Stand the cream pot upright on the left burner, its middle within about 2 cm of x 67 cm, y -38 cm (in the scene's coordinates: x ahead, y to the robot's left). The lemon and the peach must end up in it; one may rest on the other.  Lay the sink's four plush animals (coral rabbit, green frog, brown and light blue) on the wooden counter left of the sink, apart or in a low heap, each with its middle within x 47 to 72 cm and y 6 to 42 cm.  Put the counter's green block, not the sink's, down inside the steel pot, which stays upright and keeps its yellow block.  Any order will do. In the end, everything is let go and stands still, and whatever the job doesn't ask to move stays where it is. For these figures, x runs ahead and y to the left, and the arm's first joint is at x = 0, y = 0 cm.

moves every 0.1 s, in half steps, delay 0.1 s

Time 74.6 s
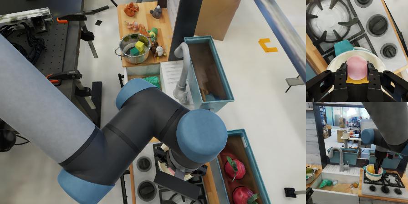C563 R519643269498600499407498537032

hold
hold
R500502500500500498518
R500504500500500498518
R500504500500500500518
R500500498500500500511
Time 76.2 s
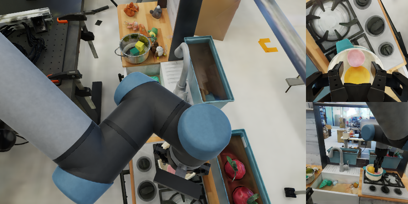C563 R519638269498600499407498537054

R502490499
R500496498
hold
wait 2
R498498508500504498500
R494498527499514496500
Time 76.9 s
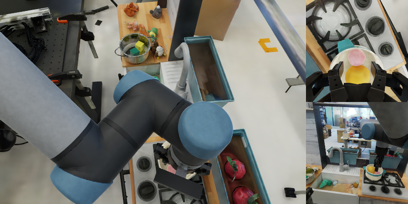C563 R519637269498600499407499537054

R485498556497528493500
R476498583496540489500
R465494603497548487500
R457492613498550483500
R450490614498550483500
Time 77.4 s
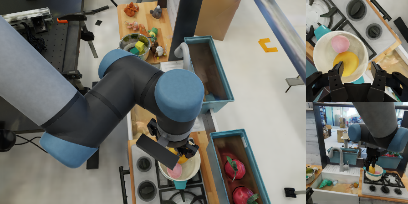C563 R513636287506600496423507563054

R451490603499546485500
R455492584501538488500
R470494557502524492500
R485498527501510496500
R498500508
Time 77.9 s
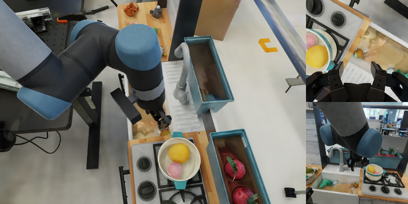C563 R504634304513599493442513581054

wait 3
R501508502500502500500
R509526504499510498500
R519550509499522496500
R526576512497532493500
R528594519498540491500
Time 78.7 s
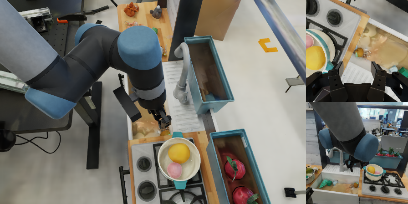C563 R507641305515598491452515586054

R527608523496544489500
R524612528499548487500
R520612529499546485500
R513604532499544485500
R507594530501538488500
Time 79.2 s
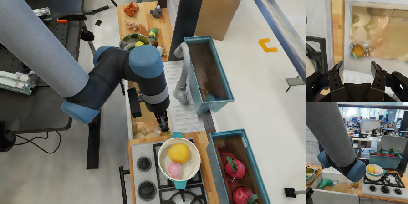C563 R513663310521596483487520597054

R502574525500530490500
R500550516501518494500
R498526508500508498500
R497514503
R495510503
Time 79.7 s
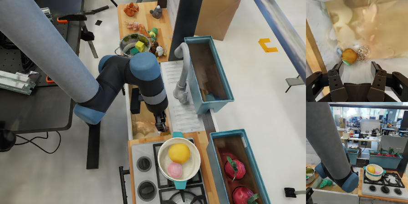C563 R514672314523595480502520598054

R495510503
R497508503
R497508503
R498506501
R498504500
hold
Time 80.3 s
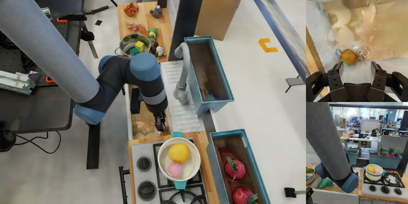C563 R513673314523595480502520598054

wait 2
R502512499
R503524495
R505524495
R505522495
R505522495
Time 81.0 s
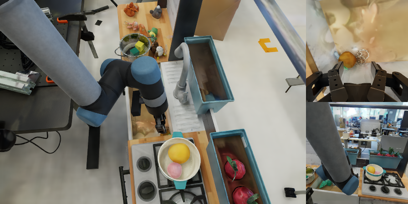C563 R514677313523595480502520598054

R505524495
R505520495
R499512504
R495508513
R489504520
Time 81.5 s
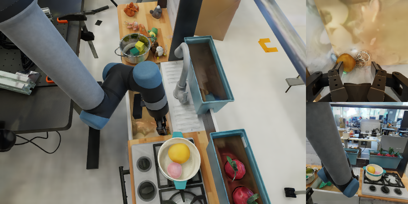C563 R514681314523595480502520598054

R491504520
R489502522
R491500522
R488500524
R491496522
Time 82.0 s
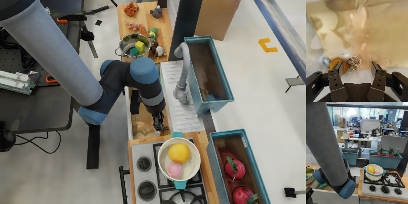C563 R512683318522595480502520598054

R491494522
R493490521
R494478515
R496468507
R501466494
